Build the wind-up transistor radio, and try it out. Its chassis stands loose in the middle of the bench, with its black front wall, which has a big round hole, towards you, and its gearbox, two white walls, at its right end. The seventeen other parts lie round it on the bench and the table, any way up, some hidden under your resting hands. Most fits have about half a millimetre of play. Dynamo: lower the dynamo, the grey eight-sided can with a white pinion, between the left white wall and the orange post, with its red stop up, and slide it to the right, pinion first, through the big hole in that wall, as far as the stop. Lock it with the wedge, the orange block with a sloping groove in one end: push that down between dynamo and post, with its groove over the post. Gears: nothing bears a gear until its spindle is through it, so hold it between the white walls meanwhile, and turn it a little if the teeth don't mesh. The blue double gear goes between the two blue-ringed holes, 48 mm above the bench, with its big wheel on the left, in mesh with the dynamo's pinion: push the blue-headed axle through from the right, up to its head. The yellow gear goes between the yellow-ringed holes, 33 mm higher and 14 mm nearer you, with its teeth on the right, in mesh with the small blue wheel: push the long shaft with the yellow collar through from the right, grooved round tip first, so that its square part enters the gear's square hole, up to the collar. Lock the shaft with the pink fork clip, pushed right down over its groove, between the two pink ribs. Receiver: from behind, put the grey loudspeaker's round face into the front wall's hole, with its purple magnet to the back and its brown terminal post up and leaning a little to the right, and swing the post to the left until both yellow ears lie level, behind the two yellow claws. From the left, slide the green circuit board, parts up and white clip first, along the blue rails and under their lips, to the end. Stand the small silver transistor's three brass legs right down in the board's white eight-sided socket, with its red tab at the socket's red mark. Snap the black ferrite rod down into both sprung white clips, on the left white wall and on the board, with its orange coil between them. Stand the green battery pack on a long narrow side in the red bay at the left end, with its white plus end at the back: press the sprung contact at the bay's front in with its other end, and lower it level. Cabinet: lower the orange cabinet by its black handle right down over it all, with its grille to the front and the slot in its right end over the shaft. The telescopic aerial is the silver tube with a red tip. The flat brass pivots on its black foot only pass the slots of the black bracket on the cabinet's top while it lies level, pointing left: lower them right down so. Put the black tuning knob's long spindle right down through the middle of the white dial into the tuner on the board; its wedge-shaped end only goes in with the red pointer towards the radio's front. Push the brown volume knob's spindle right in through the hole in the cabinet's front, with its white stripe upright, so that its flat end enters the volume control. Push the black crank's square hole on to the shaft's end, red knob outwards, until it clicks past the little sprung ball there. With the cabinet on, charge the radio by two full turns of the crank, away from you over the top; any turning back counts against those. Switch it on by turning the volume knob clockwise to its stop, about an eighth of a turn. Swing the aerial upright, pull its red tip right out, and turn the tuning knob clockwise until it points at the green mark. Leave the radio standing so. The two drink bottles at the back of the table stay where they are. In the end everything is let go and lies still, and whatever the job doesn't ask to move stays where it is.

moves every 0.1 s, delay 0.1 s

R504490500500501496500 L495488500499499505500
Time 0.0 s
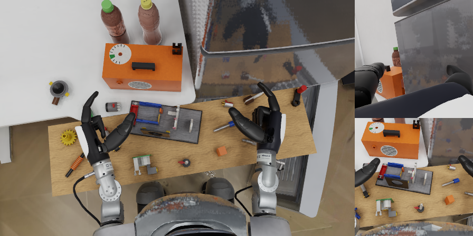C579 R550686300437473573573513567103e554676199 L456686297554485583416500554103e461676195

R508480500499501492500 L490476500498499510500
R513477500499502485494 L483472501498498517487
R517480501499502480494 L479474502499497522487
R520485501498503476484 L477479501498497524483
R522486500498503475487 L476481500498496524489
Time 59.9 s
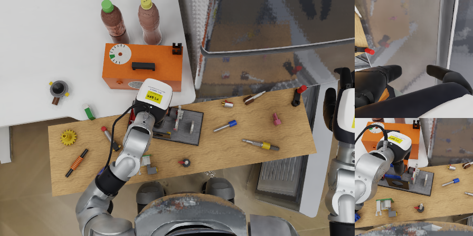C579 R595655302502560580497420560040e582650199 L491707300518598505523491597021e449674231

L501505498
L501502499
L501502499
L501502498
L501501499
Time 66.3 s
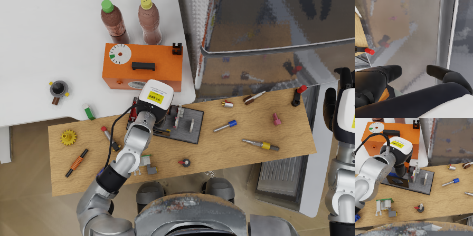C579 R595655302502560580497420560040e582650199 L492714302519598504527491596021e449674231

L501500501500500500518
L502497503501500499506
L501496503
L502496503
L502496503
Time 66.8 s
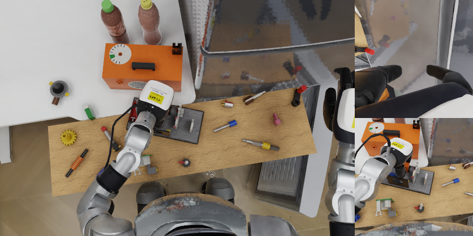C579 R595655302502560580497420560040e582650199 L492715302519598503527492596033e449674231

L502496502
L501497502
L501497502
L501497502
L500498501
L500498501
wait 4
L499494500
L499488500
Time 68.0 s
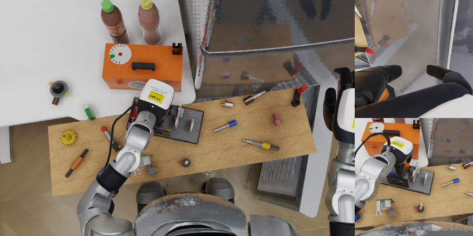C579 R595655302502560580497420560040e582650199 L492714302519598504527491596033e449674232

L498482499
L498480499
L496470500
L496462500
L489453492499500500500
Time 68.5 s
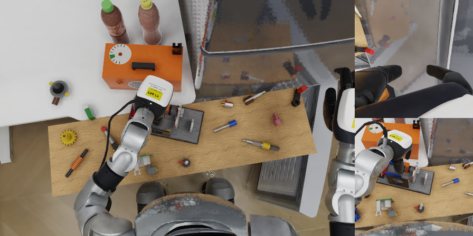C579 R595655302502560580497420560040e582650199 L491703302519598504528491596033e446672233

L484450484498501499500
L478467474498502499509
L478485469498503499509
L477497466498504500506
L486497479
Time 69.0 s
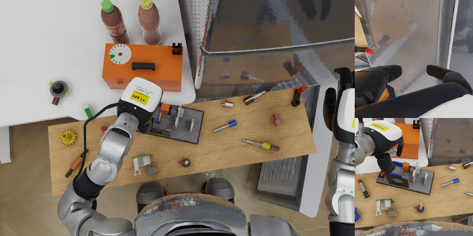C579 R595655302502560580497420560040e582650199 L482691290519598499531495595037e439667229

L486499480500503501508
L483504476500503501508
L478508471499503502506
L479505472501504503506e492489456
L479504472502504504506e496487455
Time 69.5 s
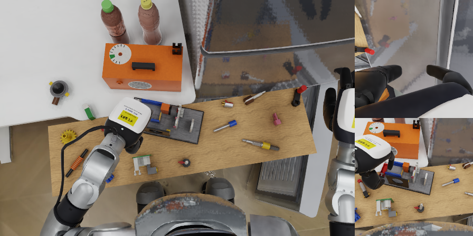C579 R595655302502560580497420560040e582650199 L475694278517599497535497594042e434662213

L484502481502503503505
L483502480501504504500
L481505476500506505500
L481507473498505505500
L481506474499507506500e507487470
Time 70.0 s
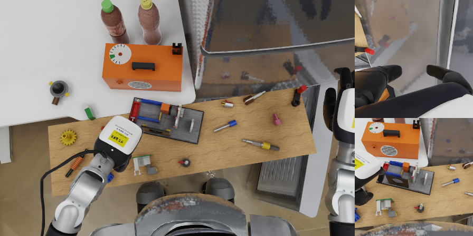C579 R595655302502560580497420560040e582650199 L468696267509599496542500591043e434656197

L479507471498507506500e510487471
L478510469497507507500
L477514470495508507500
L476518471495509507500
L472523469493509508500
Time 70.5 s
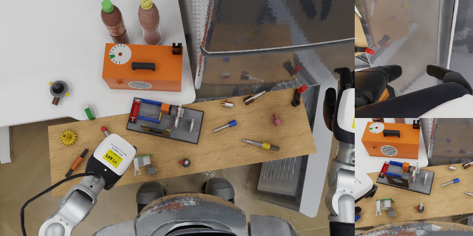C579 R595655302502560580497420560040e582650199 L460699255498600494553506585043e438651187

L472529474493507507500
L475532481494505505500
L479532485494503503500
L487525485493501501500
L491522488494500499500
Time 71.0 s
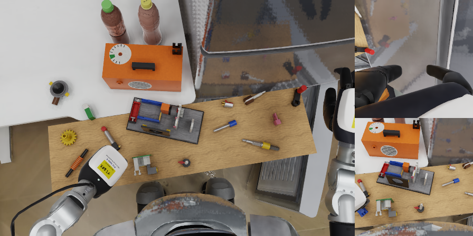C579 R595655302502560580497420560040e582650199 L450709250487599491560515578043e439651186

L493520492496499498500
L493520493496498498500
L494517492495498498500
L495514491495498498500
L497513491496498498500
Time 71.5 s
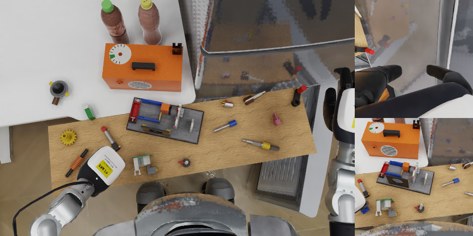C579 R595655302502560580497420560040e582650199 L449714251488599491561514578043e439654187

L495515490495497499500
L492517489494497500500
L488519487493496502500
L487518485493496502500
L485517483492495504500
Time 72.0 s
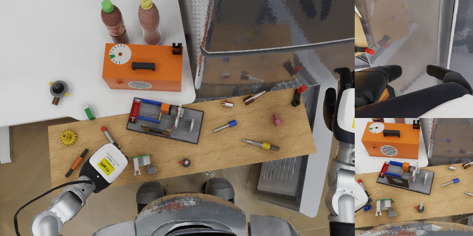C579 R595655302502560580497420560040e582650199 L452715254494600496564507576043e439655189

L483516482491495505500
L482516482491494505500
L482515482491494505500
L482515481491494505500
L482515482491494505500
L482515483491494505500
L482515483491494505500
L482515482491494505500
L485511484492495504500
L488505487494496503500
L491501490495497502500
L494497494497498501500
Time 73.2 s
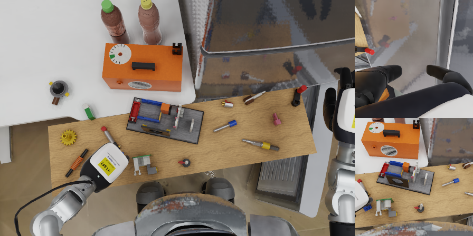C579 R595655302502560580497420560040e582650199 L451715254492600496564509576043e439655189

L499494496499499499500
L505491498500500497500
L501486499500500496500
L493485497499499496500
L486489494498498497500
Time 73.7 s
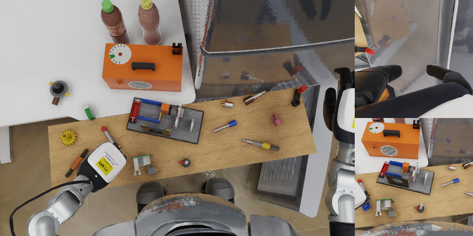C579 R595655302502560580497420560040e582650199 L449710255490599497566509575043e437653189

L485495493498497497500
L487498494498497497500
L489500494498498497500
L488501493497498498500
L488501493497497498500
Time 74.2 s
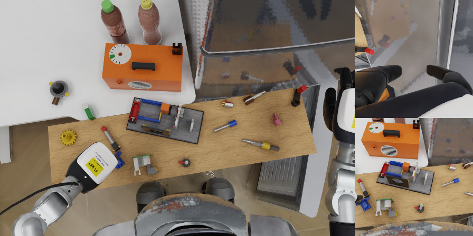C579 R595655302502560580497420560040e582650199 L445708254492600497566508575043e436650189

L488501493497497498500
L489501493498497499500
L491501493498498499500
L494501494498497499500
L496502494497497498500
